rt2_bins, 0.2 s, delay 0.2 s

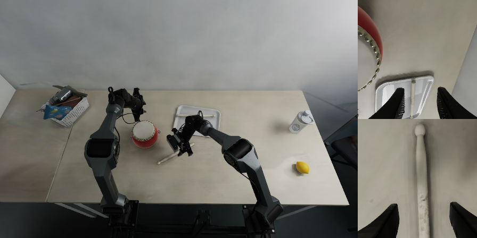R 300 73 52, -20 34 -92, 84 54 2, 57. L 467 248 183, 41 -27 -87, 91 10 39, 35. Camera -144 35 1022, 55 3 -84, 4 -100 -1

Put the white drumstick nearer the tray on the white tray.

0 129 129 122 129 128 128 113 127 129 128 128 129 129 162
